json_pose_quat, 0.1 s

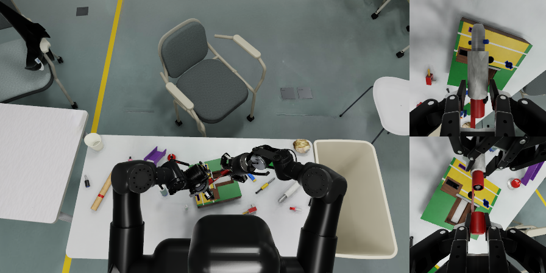R 373 -29 256, 6 44 -90, 65 67 37, 22. L 323 50 210, 17 -16 -97, 82 58 5, 36. Camera 28 29 1372, 41 3 -91, 6 -100 0
{"right": {"position": [0.373, -0.029, 0.256], "rotation": [0.053, -0.344, -0.911, -0.221], "gripper": 0.022}, "left": {"position": [0.323, 0.050, 0.210], "rotation": [0.115, 0.458, 0.881, -0.034], "gripper": 0.036}}

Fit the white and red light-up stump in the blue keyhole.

{"right": {"position": [0.372, -0.029, 0.256], "rotation": [0.054, -0.345, -0.911, -0.221], "gripper": 0.000}, "left": {"position": [0.319, 0.055, 0.233]}}
